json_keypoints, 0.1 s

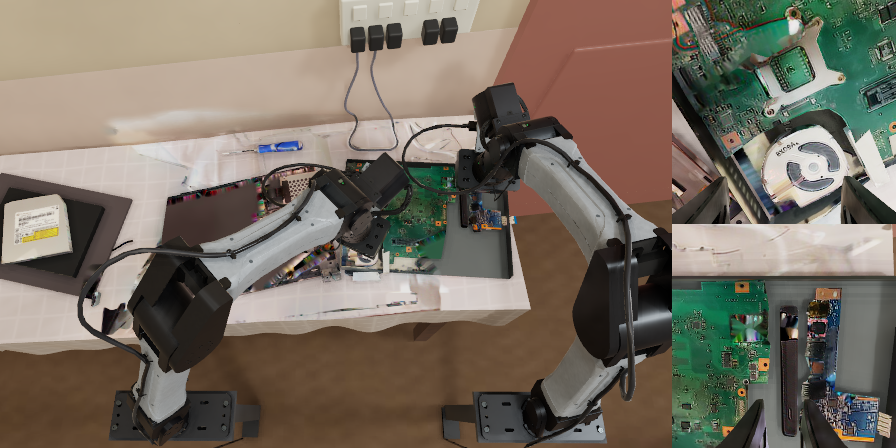R 400 -219 90, 24 5 -97, -4 -100 -6, 19. L 303 -12 66, 15 -12 -98, -47 -88 3, 54. Camera 12 7 889, 36 3 -93, 0 -100 -3
{"right": {"points": [371.2, -225.0, 206.2, 400.8, -199.3, 91.1, 399.2, -238.6, 88.6]}, "left": {"points": [285.0, 2.4, 183.4, 285.4, -44.3, 66.8, 320.4, 20.7, 64.3]}}

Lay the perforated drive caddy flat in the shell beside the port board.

{"right": {"points": [347.5, -243.5, 235.7, 380.7, -219.8, 121.2, 379.2, -258.6, 119.3]}, "left": {"points": [298.6, 24.0, 192.7, 297.3, -29.1, 79.0, 339.8, 30.4, 74.3]}}
